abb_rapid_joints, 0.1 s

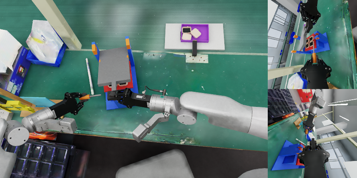R joints 29 57 -64 -116 -23 -5 -4, 401 11 203, 52 85 -10, 29 -6 95, 13. L joints -34 59 47 -95 -3 -21 -39, 459 133 148, 36 -79 -50, -69 13 -71, 16. Camera 142 -60 857, 37 0 -93, -31 -94 -12
T_ROB_R: MoveAbsJ [29.2,56.8,-63.7,-115.8,-23.0,-4.9,-4.3], vmax, fine, tool0;
T_ROB_R: g_MoveTo 12.8;
T_ROB_L: MoveAbsJ [-33.7,59.0,47.4,-95.4,-3.4,-20.9,-39.2], vmax, fine, tool0;
T_ROB_L: g_MoveTo 15.6;

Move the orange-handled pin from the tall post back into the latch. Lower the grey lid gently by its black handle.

T_ROB_R: MoveAbsJ [25.2,53.8,-67.5,-109.6,-36.3,-4.4,-14.5], vmax, fine, tool0;
T_ROB_R: g_MoveTo 8.0;
T_ROB_L: MoveAbsJ [-32.1,57.6,48.6,-96.3,-1.0,-19.6,-37.0], vmax, fine, tool0;
T_ROB_L: g_MoveTo 0.0;
